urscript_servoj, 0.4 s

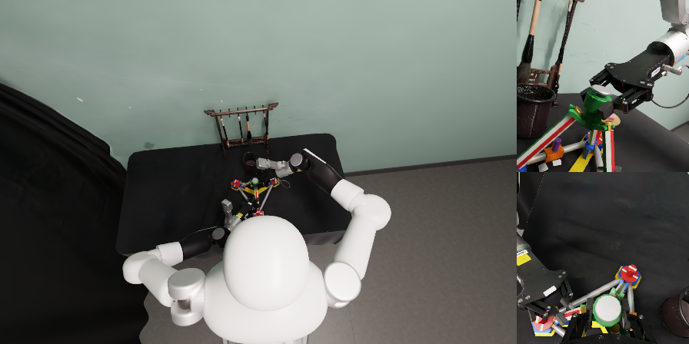R joints 83 34 -97 -71 57 9 52, 483 8 169, -3 79 -61, 100 4 -1, 34. L joints -37 47 90 -101 -66 -29 15, 418 14 98, 75 -65 -13, -58 -73 35, 14. Camera 0 -2 1267, 44 0 -90, -5 -100 -2
servoj([1.4472, 0.5993, -1.6978, -1.2386, 0.9901, 0.1648, 0.9159]) # right
rq_move(132) # right
servoj([-0.6372, 0.8117, 1.5701, -1.7609, -1.1447, -0.5062, 0.2614]) # left
rq_move(205) # left

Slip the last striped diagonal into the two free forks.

rq_move(255) # right
servoj([-0.6432, 0.7972, 1.5652, -1.7267, -1.1653, -0.5064, 0.2359]) # left
rq_move(255) # left
